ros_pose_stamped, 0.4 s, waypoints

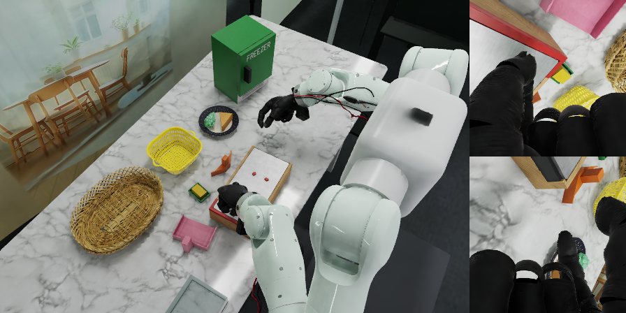R 380 -171 117, 27 93 -25, -58 37 73, 37, tips -2 -118 201, -1 -166 192, -10 -130 105, 7 -131 92, 23 -123 99. L 298 131 97, 0 0 -100, 96 -26 0, 0, tips -2 145 196, -21 150 183, -21 130 100, -12 126 86, 11 123 92. Camera 24 545 1079, 32 -48 -82, -83 -55 0
right_pose: {position: {x: 0.3803, y: -0.1715, z: 0.1165}, orientation: {x: -0.171, y: 0.772, z: 0.536, w: 0.296}}
right_gripper: {position: 0.0365}
right_thumb: {thumb_x: -0.0016, thumb_y: -0.1185, thumb_z: 0.2011}
right_index: {index_x: -0.0012, index_y: -0.1661, index_z: 0.1916}
right_middle: {middle_x: -0.0095, middle_y: -0.1302, middle_z: 0.1054}
right_ring: {ring_x: 0.0068, ring_y: -0.1312, ring_z: 0.0925}
right_little: {little_x: 0.0233, little_y: -0.1232, little_z: 0.0991}
left_pose: {position: {x: 0.2975, y: 0.1310, z: 0.0971}, orientation: {x: 0.795, y: 0.607, z: -0.002, w: 0.002}}
left_gripper: {position: 0.0000}
left_thumb: {thumb_x: -0.0022, thumb_y: 0.1451, thumb_z: 0.1960}
left_index: {index_x: -0.0210, index_y: 0.1504, index_z: 0.1831}
left_middle: {middle_x: -0.0207, middle_y: 0.1295, middle_z: 0.0998}
left_ring: {ring_x: -0.0117, ring_y: 0.1257, ring_z: 0.0856}
left_little: {little_x: 0.0108, little_y: 0.1226, little_z: 0.0919}

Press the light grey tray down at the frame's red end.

right_pose: {position: {x: 0.3544, y: -0.1649, z: 0.1172}, orientation: {x: -0.046, y: 0.774, z: 0.587, w: 0.234}}
right_gripper: {position: 0.0346}
left_pose: {position: {x: 0.2988, y: 0.1296, z: 0.0877}, orientation: {x: 0.795, y: 0.607, z: -0.002, w: 0.002}}
left_thumb: {thumb_x: -0.0023, thumb_y: 0.1450, thumb_z: 0.1961}
left_index: {index_x: -0.0215, index_y: 0.1513, index_z: 0.1836}
